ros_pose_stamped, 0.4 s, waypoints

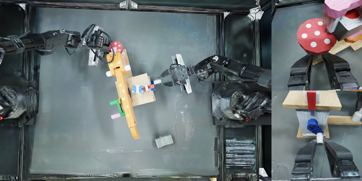R 91 -134 89, -23 77 -60, 96 29 1, 13. L 210 41 61, -12 -90 -43, -99 15 -4, 16. Camera 10 10 846, 5 -6 -100, 1 -100 6
right_pose: {position: {x: 0.0906, y: -0.1336, z: 0.0891}, orientation: {x: -0.530, y: -0.719, z: -0.271, w: 0.359}}
right_gripper: {position: 0.0133}
left_pose: {position: {x: 0.2097, y: 0.0409, z: 0.0607}, orientation: {x: 0.542, y: -0.648, z: 0.361, w: 0.394}}
left_gripper: {position: 0.0163}

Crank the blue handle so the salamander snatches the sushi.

right_pose: {position: {x: 0.0877, y: -0.1351, z: 0.0869}, orientation: {x: -0.528, y: -0.722, z: -0.265, w: 0.359}}
right_gripper: {position: 0.0000}
left_pose: {position: {x: 0.2058, y: 0.0415, z: 0.0516}, orientation: {x: 0.550, y: -0.650, z: 0.348, w: 0.393}}
left_gripper: {position: 0.0000}
